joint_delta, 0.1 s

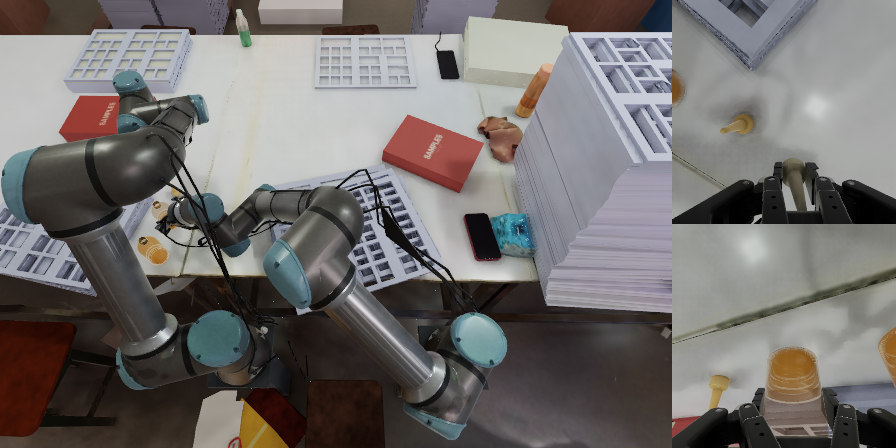R joints 144 -35 75 -179 -81 -8, 401 559 55, 31 70 -64, -91 41 0, 59. L joints 105 -59 87 -118 -90 75, 606 573 75, -1 0 -100, 87 50 -1, 26. Camera -171 19 984, 51 1 -86, 1 -100 -1

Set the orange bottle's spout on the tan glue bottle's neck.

R500500500500500500461 L500482481532500500474
